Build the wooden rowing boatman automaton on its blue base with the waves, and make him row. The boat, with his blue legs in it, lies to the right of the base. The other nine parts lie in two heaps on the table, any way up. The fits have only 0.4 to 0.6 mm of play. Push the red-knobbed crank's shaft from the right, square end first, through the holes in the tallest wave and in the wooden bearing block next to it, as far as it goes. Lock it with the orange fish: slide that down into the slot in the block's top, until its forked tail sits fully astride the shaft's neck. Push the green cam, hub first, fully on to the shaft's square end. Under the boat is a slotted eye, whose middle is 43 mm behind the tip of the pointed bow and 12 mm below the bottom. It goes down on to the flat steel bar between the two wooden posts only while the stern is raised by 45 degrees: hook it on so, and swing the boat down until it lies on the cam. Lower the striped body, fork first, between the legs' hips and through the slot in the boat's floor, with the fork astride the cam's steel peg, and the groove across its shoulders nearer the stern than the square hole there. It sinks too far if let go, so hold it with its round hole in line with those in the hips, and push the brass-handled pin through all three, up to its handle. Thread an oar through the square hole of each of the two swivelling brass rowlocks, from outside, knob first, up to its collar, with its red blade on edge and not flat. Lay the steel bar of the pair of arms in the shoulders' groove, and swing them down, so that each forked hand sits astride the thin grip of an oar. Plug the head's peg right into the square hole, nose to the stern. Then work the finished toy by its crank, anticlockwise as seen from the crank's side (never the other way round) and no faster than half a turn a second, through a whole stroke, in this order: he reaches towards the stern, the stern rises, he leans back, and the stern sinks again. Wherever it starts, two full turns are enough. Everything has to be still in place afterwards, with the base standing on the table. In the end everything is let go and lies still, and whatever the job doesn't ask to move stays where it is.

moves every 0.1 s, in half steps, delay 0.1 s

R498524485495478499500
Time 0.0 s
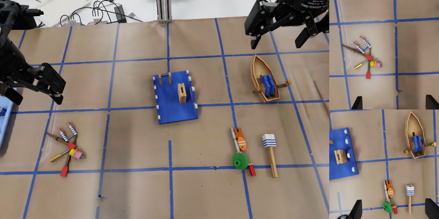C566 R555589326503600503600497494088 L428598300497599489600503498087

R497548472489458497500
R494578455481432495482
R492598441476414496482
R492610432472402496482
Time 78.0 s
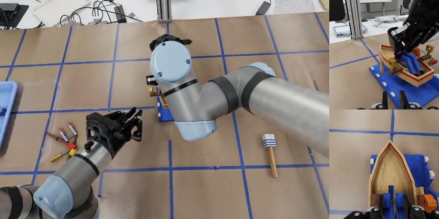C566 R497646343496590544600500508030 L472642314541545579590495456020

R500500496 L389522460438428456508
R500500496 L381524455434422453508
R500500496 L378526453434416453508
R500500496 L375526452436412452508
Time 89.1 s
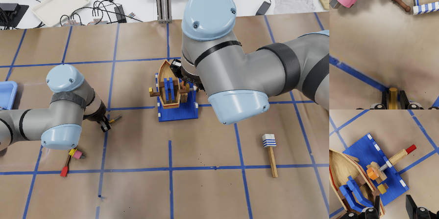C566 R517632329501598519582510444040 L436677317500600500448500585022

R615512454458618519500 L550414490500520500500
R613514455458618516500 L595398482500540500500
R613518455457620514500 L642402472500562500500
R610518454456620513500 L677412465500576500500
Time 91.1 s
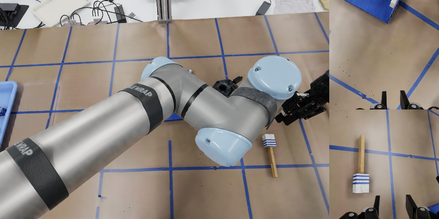C566 R583647303445578468417446511040 L544651295500600500587500550022

R606552459426604512500 L719528451500592500500
R606552459424602513500 L711538454500590500500
R606554459422600517500 L666560462500570500500
R606556459420598518500 L623578472500552500500
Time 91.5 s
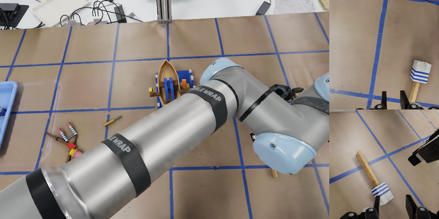C566 R596653298430566474435454560040 L571654289500600500599500513022

R607560461419596521500 L576568482500532500500
R605562462419594524500 L542550488500518500500
R598564464424584525500 L523528495500510500500
R590564467428576525500 L511514498
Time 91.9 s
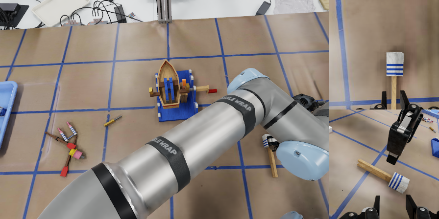C566 R609660294416553486469476592040 L582662287500600499600500497022

R564550475449554520500 L506506499
R543534483466536514500 L503502501
R524522490482520509500
R511512495491510505500
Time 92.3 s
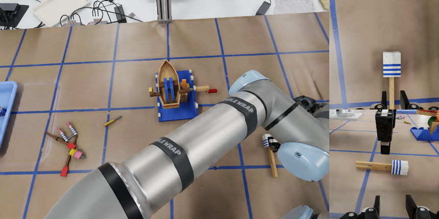C566 R618666291410544496495497600040 L583664286500600499600500495022

R506508499495506503500
R502504499
hold
hold
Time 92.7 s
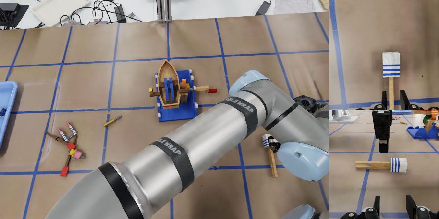C566 R619667290409542498498500600040 L583664286500600499600500495022

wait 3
L500520500
L500542500
L500558500
L500572500
